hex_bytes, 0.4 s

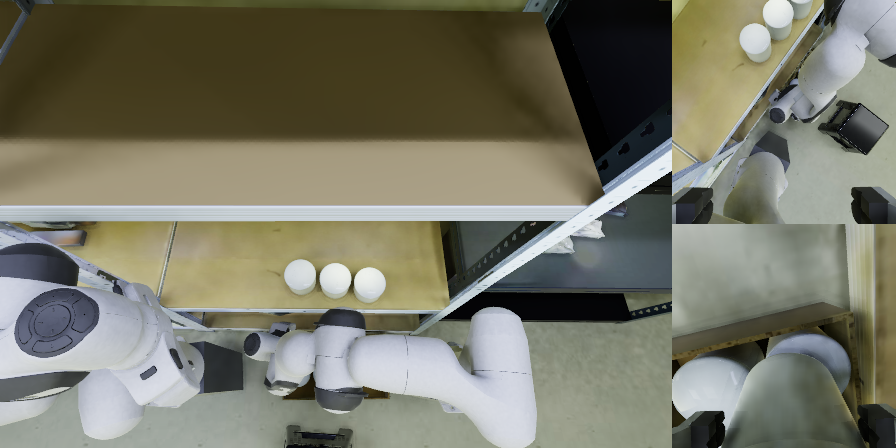R -152 1422 105, 34 94 -1, 17 -5 98, 76. L -271 650 61, 2 100 2, 58 0 -82, 78. Camera 1092, 1 91 41, 100 -1 0

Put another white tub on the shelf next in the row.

6DB80854F8378047EA298800800800800800800000
